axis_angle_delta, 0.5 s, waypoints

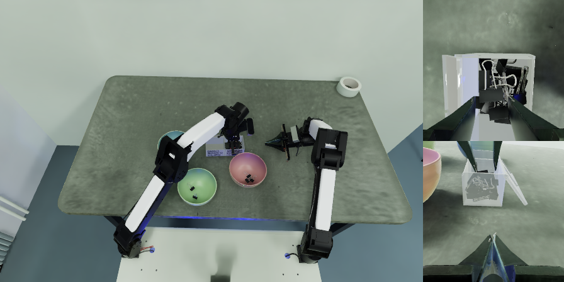R 444 -209 27, 1 97 -25, 100 1 7, 0. L 428 -52 55, 21 -17 -96, -98 -8 -20, 31. Camera -162 34 922, 56 0 -83, 2 -100 1

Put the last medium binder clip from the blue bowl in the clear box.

right position: 0.0 0.0 0.0
left position: 0.1 0.2 2.6; rotation: -0.25 0.16 0.96 3.8; gripper: 3.0
